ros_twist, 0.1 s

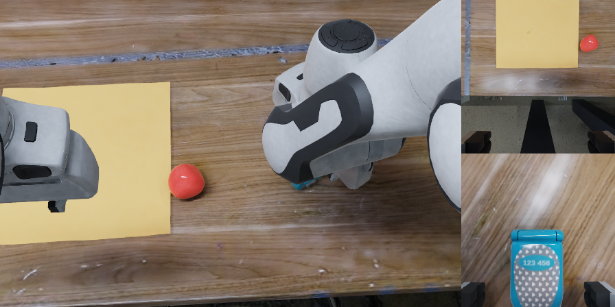R 512 -140 47, -2 1 -100, 86 52 -1, 78. L 325 248 302, -2 0 -100, -1 -100 0, 78. Camera 28 31 906, 50 -3 -87, -7 -100 0

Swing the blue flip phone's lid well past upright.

right_twist: {linear: {x: 0.001, y: -0.001, z: -0.023}, angular: {x: 0.00, y: 0.00, z: 0.00}}
right_gripper: {position: 0.078}
left_twist: {linear: {x: 0.000, y: 0.000, z: 0.000}, angular: {x: 0.00, y: 0.00, z: 0.00}}
left_gripper: {position: 0.078}
